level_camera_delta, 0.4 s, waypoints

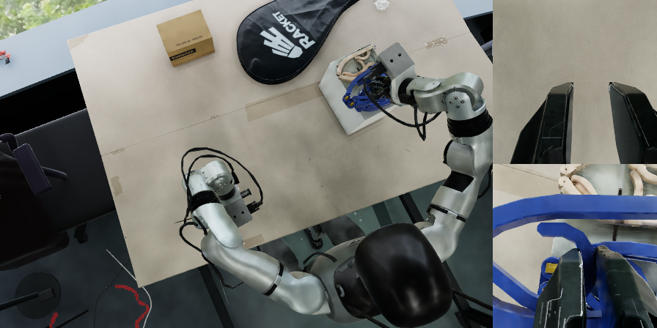R 290 716 316, -33 81 49, 81 -2 58, 7. L -26 869 38, 21 90 -39, -88 0 -48, 19. Camera 942, 0 98 18, 100 0 0

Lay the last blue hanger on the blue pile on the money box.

R531501506500510503493 L500500500500500500499
